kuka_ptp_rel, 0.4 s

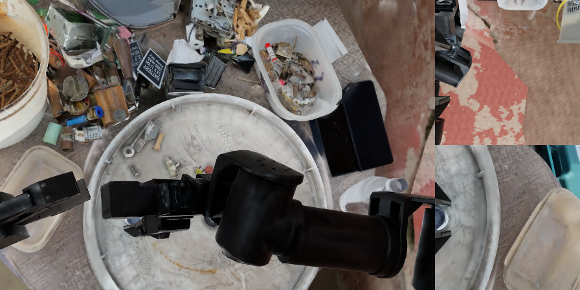R joints -8 -17 56 -103 16 62 34, 288 22 26, 13 40 -91, 95 -31 0, 28. L joints -21 48 -46 -81 100 59 -57, 322 105 262, 0 -98 20, 0 20 98, 53. Camera 208 130 864, 16 -33 -93, -40 -88 24

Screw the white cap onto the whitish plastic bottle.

R: PTP_REL {A1 2.65, A2 -7.75, A3 -7.89, A4 -6.02, A5 -8.42, A6 -16.60, A7 5.36}
R: GRIP(0.0)
L: PTP_REL {A1 2.61, A2 1.98, A3 1.83, A4 -3.01, A5 3.94, A6 -1.86, A7 2.84}
L: GRIP(54.5)
